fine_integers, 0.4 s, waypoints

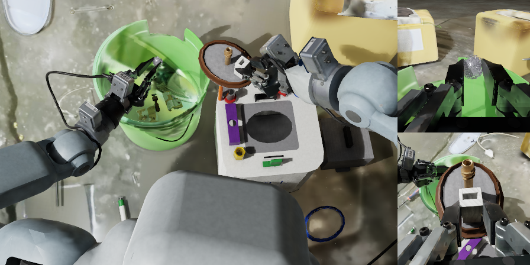R 445 -4 559, 37 67 -64, 86 -50 -2, 22. L 511 202 377, 89 -43 -16, -43 -90 2, 20. Camera -5 9 1450, 32 5 -95, 16 -99 0
44530,-431,55858,-21822,-12445,-10006,2208,51074,20228,37658,21335,-4571,18133,1972

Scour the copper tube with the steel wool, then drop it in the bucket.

45198,-768,55834,-21940,-12421,-10129,0,51245,20332,37867,21278,-4586,18213,6036
